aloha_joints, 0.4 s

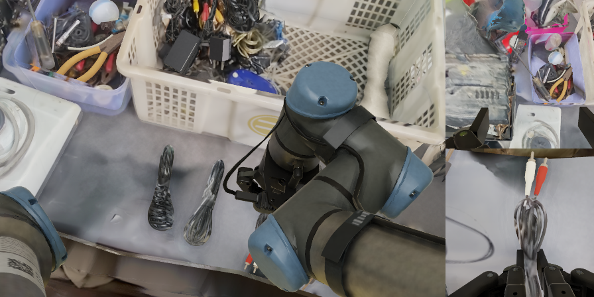R joints -36 -93 -137 -45 96 -130, 295 -105 31, -13 -1 -99, -5 100 0, 15. L joints -44 -54 -110 -85 70 40, 376 395 435, 49 0 -87, 1 -100 1, 88. Camera -1 1 797, 44 -1 -90, 21 -97 12
[-0.775, -0.941, -1.922, -1.476, 1.218, 0.699, 1.00, -0.634, -1.627, -2.387, -0.786, 1.678, -2.273, 0.17]

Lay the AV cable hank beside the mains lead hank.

[-0.775, -0.941, -1.922, -1.476, 1.218, 0.699, 1.00, -0.638, -1.647, -2.390, -0.764, 1.676, -2.278, 0.51]
